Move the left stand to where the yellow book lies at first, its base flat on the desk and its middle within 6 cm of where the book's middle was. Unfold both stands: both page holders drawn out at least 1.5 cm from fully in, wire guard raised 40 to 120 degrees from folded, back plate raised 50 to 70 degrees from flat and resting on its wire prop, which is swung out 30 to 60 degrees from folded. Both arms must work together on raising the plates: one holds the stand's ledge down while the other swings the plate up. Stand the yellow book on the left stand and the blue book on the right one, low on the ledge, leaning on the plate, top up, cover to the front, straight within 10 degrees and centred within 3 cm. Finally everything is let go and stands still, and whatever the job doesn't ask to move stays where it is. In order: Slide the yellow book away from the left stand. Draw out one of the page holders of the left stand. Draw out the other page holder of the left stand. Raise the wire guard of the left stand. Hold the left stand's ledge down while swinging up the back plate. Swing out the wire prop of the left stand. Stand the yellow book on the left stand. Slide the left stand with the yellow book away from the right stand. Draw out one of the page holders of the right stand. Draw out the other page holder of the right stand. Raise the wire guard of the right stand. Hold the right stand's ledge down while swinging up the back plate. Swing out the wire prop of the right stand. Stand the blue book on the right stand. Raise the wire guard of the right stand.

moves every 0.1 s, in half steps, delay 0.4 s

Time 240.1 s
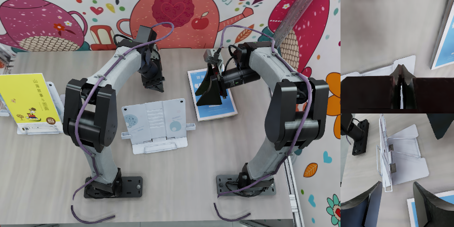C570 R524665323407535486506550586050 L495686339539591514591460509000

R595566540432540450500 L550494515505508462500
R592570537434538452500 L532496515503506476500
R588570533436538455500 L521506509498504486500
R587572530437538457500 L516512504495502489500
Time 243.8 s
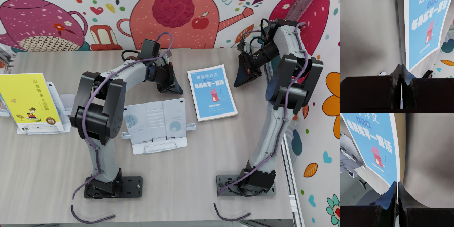C570 R563691346439578484577563509000 L513692339571570510570429503000

R495520520510502499500 L514522512506498501500
R495516518508502499500 L511518508
R494514517508502499500 L509516507506498501500
R494514517508502499500 L509514507506498501500
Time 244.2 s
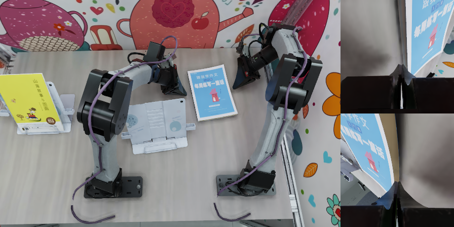C570 R563694346439578486578562509000 L515695340571569511569428502000

R492518515508502501500 L507518505
R492518515508502501500 L508524501
R492512517508500501500 L506526501
R492508517508500501500 L506526499
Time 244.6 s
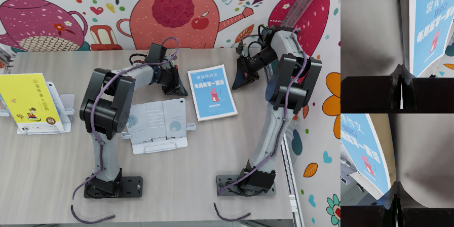C570 R563696346439578486578562509000 L516697341571569512569428502000

R494504517508500501500 L504520499
R494504517506500501500 L505516497
R492504517506500501500 L503512496
R492504515506500501500 L503512494
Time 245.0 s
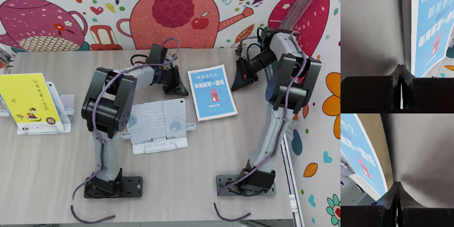C570 R563698346439578487578562509000 L517699342571569512569428501000

R494502515506500501500 L503512494
R494502513 L503514494
R497500510 L501514492
R499500508 L499512494
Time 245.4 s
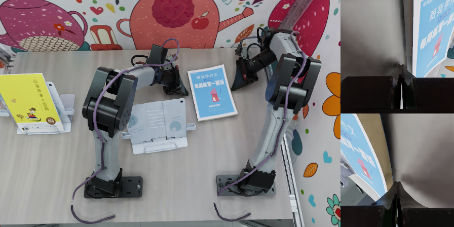C570 R563698347440579487578562510000 L517699342572569512569428501000

R499500506 L499508496
L497508495
L497508495
L497508495
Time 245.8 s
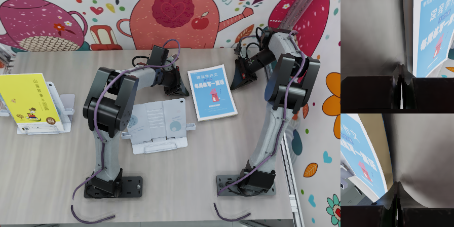C570 R562698348439579489578562511000 L518700342571569513569428501000

L497508495
L497508495
L497508493
L497506495
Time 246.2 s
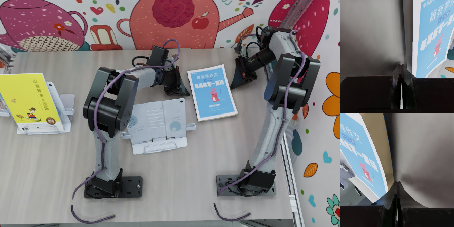C570 R562698349439579490578562512000 L518700342572568514569428501000

L497506495
L497506493
L497506493
L497506493
L497506493
R494500497 L497506493
R486500496 L497506493
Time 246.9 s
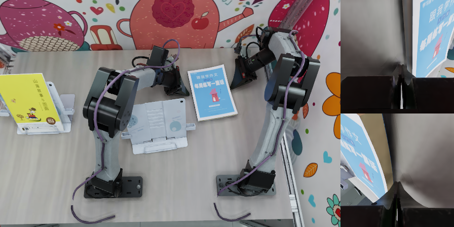C570 R562699349439579489578562511000 L518700342572568514569427501000

R480500495 L497506493
R477500493 L497504493
R477500491 L497506493
R479496489 L497506493
R481492491 L497506493
R479488491 L497504493
R477488491 L497506493
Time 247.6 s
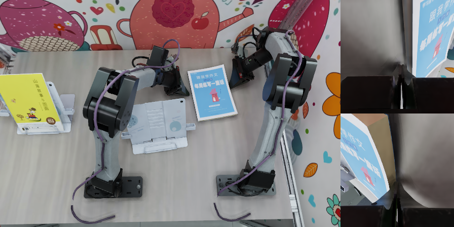C570 R559700349439579489578562512000 L518700342572568514569427501000

R477488491 L497506493
R477488491 L497506493
R479488491 L497504493
R479488491 L497504493
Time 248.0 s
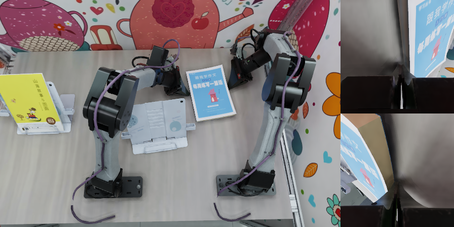C570 R558700348439578488578562509000 L518700342572568514569427501000

R479488491 L497506493
R481488491 L497504495
R481488491 L497504495
R481488491 L497504495
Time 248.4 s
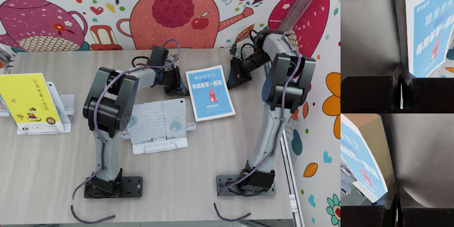C570 R557700348439579489578562509000 L518700342572568514569427501000

R481488491 L497504495
R481488491 L497504495
R483490492 L497504495
R483490492495502505500 L499504496
R483488492495502507500 L499504496
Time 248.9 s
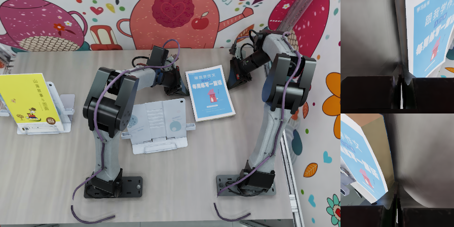C570 R557700348441580490579560512000 L518700342572568514569427501000

R483488492495502507500 L497504495
R483488492495502507500 L497504495
R483488492495502507500 L497504495
R483490492495502507500 L497504495
R483490492495502507500 L499504496
R483490492495502507500 L499504496
R481488493495502507500 L497504495
R479486493495502507500 L497504495
R477482493495502507500 L497504495
R477480493497502508500 L499504496
R477476493497502508500 L499504496
R475472492497502508500 L497504495
R475468492495502509500 L497504495
R475464492495502509500 L497504495
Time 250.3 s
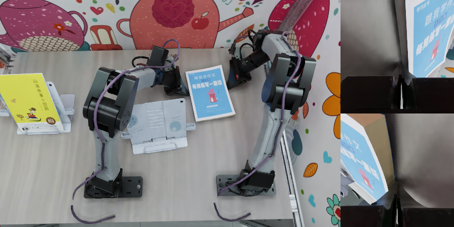C570 R557700348442581491580559512000 L518700342572568514569427501000

R475460492494502511500 L497504495
R475456492494502511500 L499504496
R473452492494502511500 L499504496
R473450492494502511500 L499504496
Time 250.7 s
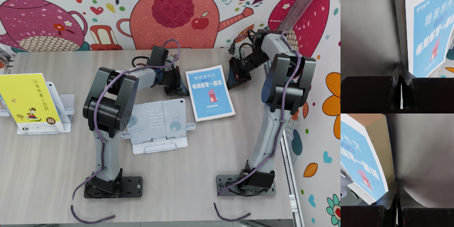C570 R557700348443582491581557513000 L518700342572568514569427501000

R471446492494502511500 L497504495
R471442492494502511500 L497504495
R471442492494504511500 L499504496
R471444492494504513500 L499504496
R471444492494504513500 L499504496
R471444492494504515500 L499504496
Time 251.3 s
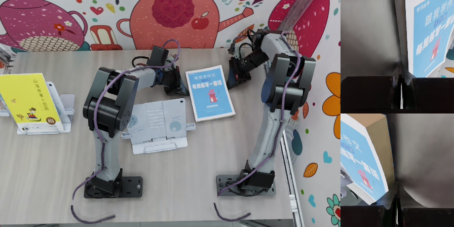C570 R557700348444582490581557514000 L518700342572568514569427501000

R473444490494504515500 L499504496
R471444490494504515500 L499504496
R471446490494504515500 L499504496
R471446490494504515500 L499504496
R471446490494504515500 L499504496
R471444490494504515500 L499504496
R471446490494504515500 L499504496
R471446490494504515500 L499504496
R471446490494504515500 L499504496
R500500500500500500500 L499504496
L499504496
L499504496
R498496500 L499504496
R498496500 L499504496
R498496500 L499504496
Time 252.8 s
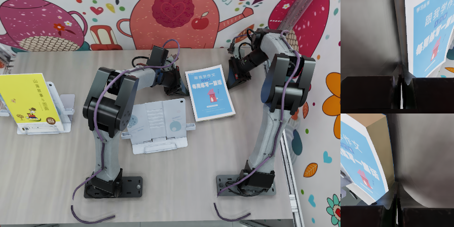C570 R557700349446583490582555514000 L518700342572568514569427501000

R498496500 L499504496
R498496500 L499504496
R498496500 L499504496
R498496500 L499504496
R494494497497502510500 L499504496
R491492495493506519500 L499504496
R487488494493506519500 L499504496
R483486494494504517500 L499504496
R481484493494504515500 L499504496
R481482491494504515500 L499504496
R481480491494504515500 L499504496
R481476491494504515500 L499504496
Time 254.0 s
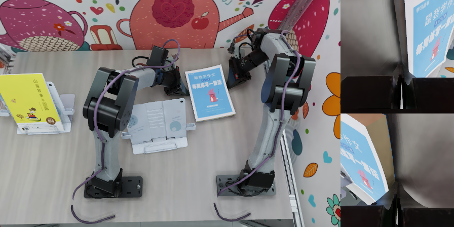C570 R557700349444583491582556514000 L518700342572568514569427501000

R481474491494504515500 L499504496
R481472491494504515500 L499504496
R481470491494504515500 L499504496
R481468491494504515500 L499504496
R481468491494504515500 L499504496
R481466491494504515500 L499504496
R481466491494504515500 L499504496
R481466491494504515500 L499504496
R481466491494504515500 L499504496
R481466491494504515500 L499504496
R481468491494504515500 L499504496
R481468491494504515500 L499504496
R481468491494504515500 L499504496
R481468491494504515500 L499504496
R481468491494504515500 L499504496
R481468491494504515500 L499504496
R481468491494504515500 L499504496
R481468491494504515500 L499504496
R481470491494504515500 L499504496
R481470491494504515500 L499504496
R481468493494504515500 L499504496
R481466493494504515500 L499504496
R481464493494504515500 L499504496
R481466493494504515500 L499504496
R481466493494504515500 L499504496
R481466491494504515500 L499504496
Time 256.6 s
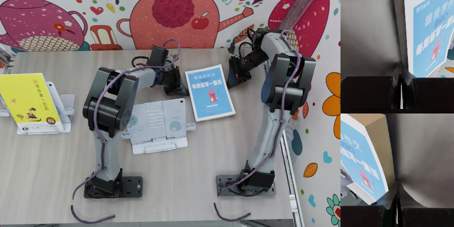C570 R557699349444583491581556514000 L518700342572568514569427501000

R479466491494504513500 L499504496
R479466491494504513500 L499504496
R479464491494504513500 L499504496
R479462491494504513500 L499504496
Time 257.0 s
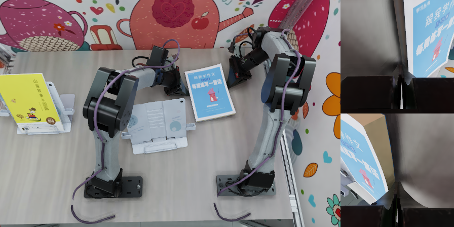C570 R557698349444582491581557513000 L518700342572568514569427501000

R479460491494504513500 L499504496
R479458491494504513500 L499504496
R479456491494504513500 L499504496
R479456491494504513500 L499504496
R479456491494504513500 L499504496
R477456491496504514500 L499504496
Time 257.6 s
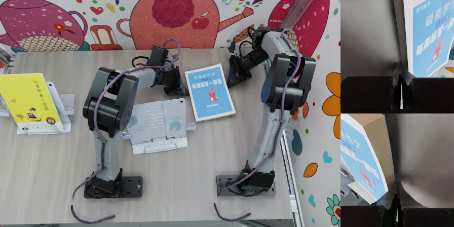C570 R557698349444582490581557513000 L518700342572568514569427501000

R477456493496504514500 L499504496
R477454493496504514500 L499504496
R477454493496504514500 L499504496
R477454493496502514500 L499504496
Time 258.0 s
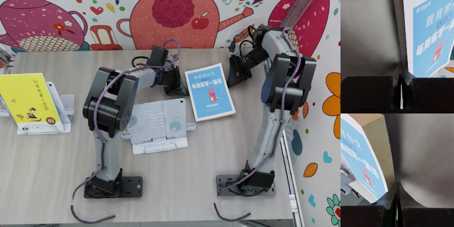C570 R557697349444582490581557513000 L518700342572568514569427501000

R477452493496502514500 L499504496
R477452493496504514500 L499504496
R477456493496504514500 L499504496
R477456493496502512500 L499504496
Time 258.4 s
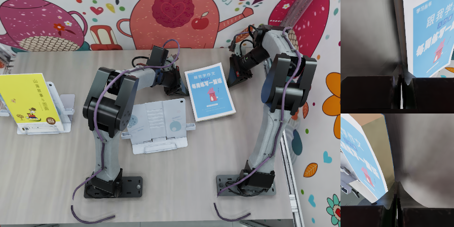C570 R557696349444582490581557513000 L518700342572568514569427501000

R475456492496502512500 L499504496
R475456492496502512500 L499504496
R475458492496502512500 L499504496
R475458492496502512500 L499504496
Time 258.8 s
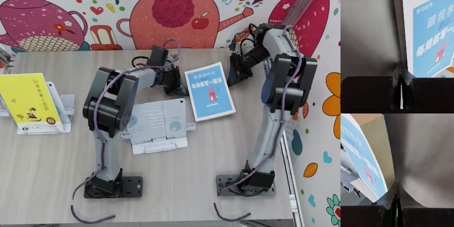C570 R557694349443582490581558513000 L518700342572568514569427501000

R475458492496502512500 L499504496
R475456492497502510500 L499504496
R475460492497502510500 L499504496
R477462493497502510500 L499504496
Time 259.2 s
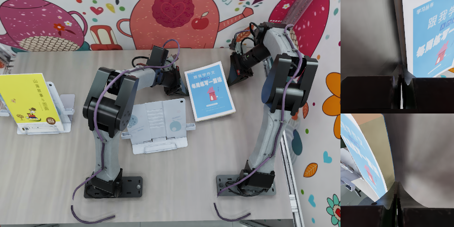C570 R556693349443581490580558512000 L518700342572568514569427501000

R477466495497502510500 L499504496
R477470495497502510500 L499504496
R478470495497502510500 L499504496
R478472495499502510500 L499504496
